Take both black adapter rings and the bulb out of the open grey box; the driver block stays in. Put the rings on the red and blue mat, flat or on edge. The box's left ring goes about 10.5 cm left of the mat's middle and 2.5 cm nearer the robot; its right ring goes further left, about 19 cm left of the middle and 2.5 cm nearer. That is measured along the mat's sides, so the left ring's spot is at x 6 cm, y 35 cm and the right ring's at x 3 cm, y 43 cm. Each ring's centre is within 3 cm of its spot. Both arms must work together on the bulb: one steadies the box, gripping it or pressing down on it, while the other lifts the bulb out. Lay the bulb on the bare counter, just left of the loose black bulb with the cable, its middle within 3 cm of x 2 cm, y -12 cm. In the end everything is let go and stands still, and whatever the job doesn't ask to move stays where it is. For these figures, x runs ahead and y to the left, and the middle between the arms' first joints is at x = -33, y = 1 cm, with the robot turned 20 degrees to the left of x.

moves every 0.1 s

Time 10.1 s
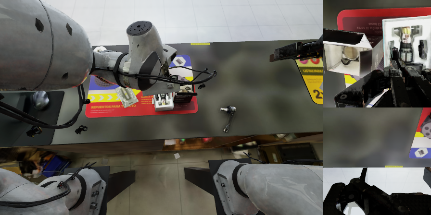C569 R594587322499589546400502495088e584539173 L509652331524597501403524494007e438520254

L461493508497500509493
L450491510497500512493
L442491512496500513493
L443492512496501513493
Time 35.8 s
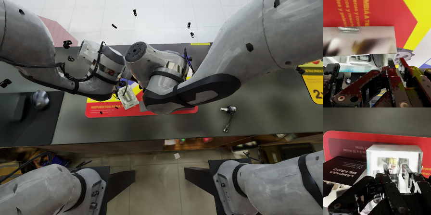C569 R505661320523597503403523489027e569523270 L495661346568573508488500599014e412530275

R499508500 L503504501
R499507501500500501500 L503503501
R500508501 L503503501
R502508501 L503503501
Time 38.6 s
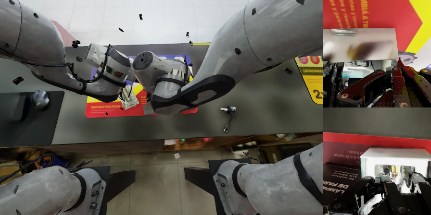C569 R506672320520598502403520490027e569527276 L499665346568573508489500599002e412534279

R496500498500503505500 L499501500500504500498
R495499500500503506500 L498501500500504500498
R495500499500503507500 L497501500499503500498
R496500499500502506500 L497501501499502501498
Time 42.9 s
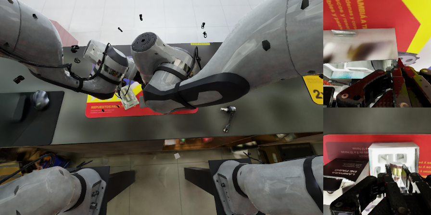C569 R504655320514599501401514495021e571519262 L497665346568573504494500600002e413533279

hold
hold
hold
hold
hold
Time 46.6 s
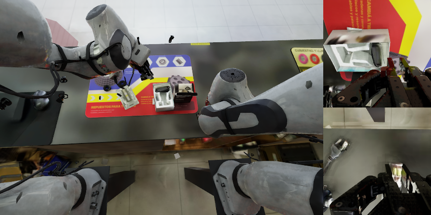C569 R561674295509599486401507492021e575514243 L492649346538593504488501599015e427520258

R500500501500500500520
R500500501500500500520
R500500500500500500520
R500500499500500500512
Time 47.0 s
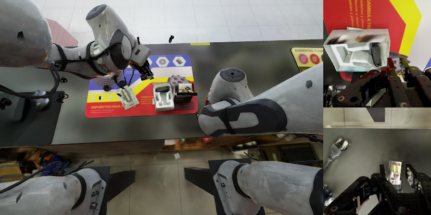C569 R561674296509599486401507492039e575514241 L492649346538593504488501599015e427520258

R500491500
R500482500
R501467502
R501460503
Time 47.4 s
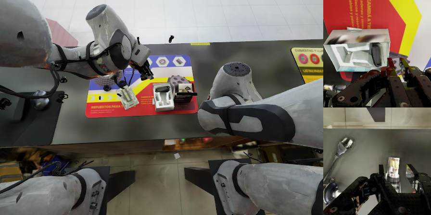C569 R561667296509599486401508492041e574513232 L492649346538593504488501599015e427520258

R502461504
R502466504
R501477502
R500484501
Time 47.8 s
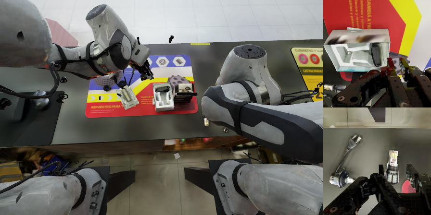C569 R562653298509599486401508492041e575515215 L492649346538593504488501599015e427520258

R500493500
R501498500
hold
hold
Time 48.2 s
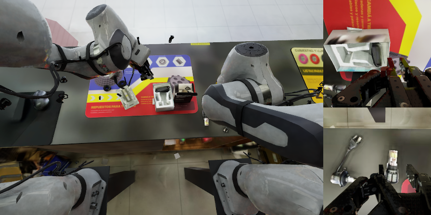C569 R562652298509599486401508492041e575516213 L492649346538593504488501599015e427520258

hold
hold
hold
hold
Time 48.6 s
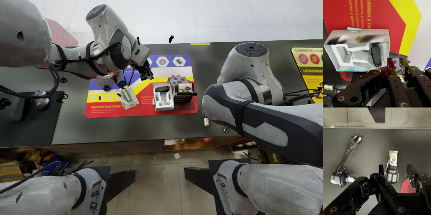C569 R562652298509599486401507492041e575516213 L492649346538593504488501599015e427520258

hold
hold
hold
hold
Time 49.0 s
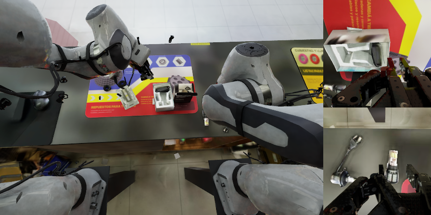C569 R562652298509599486401507492041e575516213 L492649346538593504488501599015e427520258

hold
hold
hold
hold
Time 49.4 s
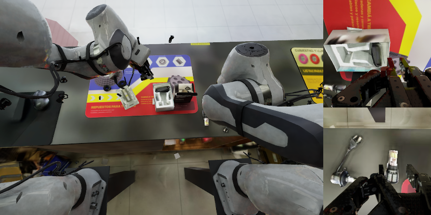C569 R562652298509599486401507492041e575516213 L492649346538593504488501599015e427520258

done
